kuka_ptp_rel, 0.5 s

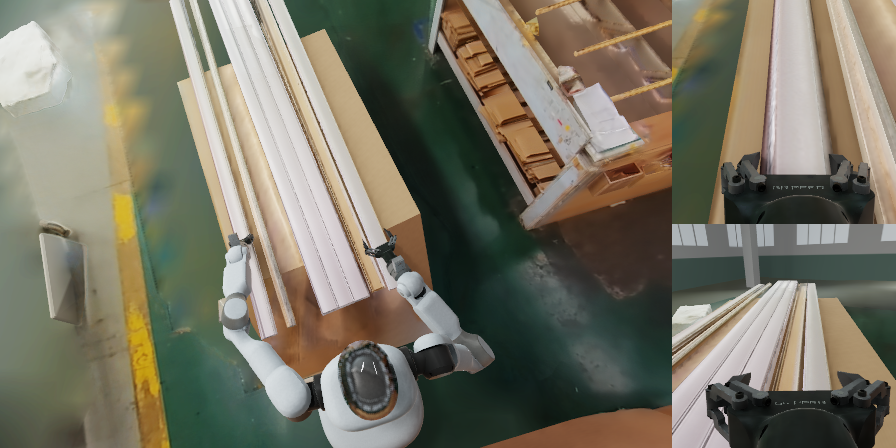R joints -75 55 20 126 39 -35 18, 535 -209 243, 94 17 -31, 18 -98 0, 102. L joints -4 -60 84 -31 -116 20 -5, 795 384 8, 65 5 -76, 8 -100 -1, 78. Camera -1 15 1750, 38 -5 -92, -28 -96 -6

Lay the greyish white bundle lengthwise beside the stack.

L: PTP_REL {A1 -0.05, A2 -0.12, A3 -0.20, A4 0.13, A5 -0.35, A6 0.13, A7 -0.38}
L: GRIP(101.7)
